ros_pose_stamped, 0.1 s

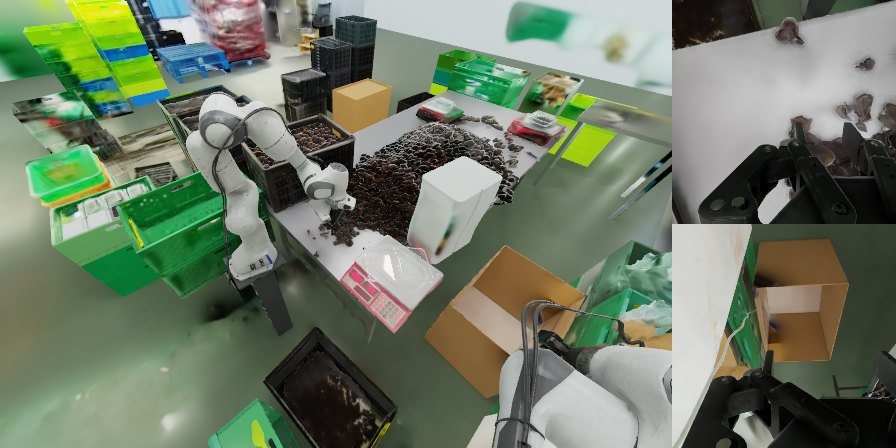R 345 -440 399, 48 2 -88, 0 100 2, 87. L 316 380 97, -13 0 -99, 12 99 -2, 39. Camera -131 -254 994, 40 54 -74, 80 -60 0
right_pose: {position: {x: 0.3448, y: -0.4398, z: 0.3992}, orientation: {x: 0.001, y: 0.969, z: 0.012, w: 0.246}}
right_gripper: {position: 0.0871}
left_pose: {position: {x: 0.3157, y: 0.3798, z: 0.0970}, orientation: {x: -0.062, y: -0.996, z: 0.006, w: 0.066}}
left_gripper: {position: 0.0389}

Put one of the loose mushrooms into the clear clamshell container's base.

right_gripper: {position: 0.0874}
left_pose: {position: {x: 0.3162, y: 0.3875, z: 0.0902}, orientation: {x: -0.154, y: -0.986, z: 0.012, w: 0.055}}
left_gripper: {position: 0.0386}
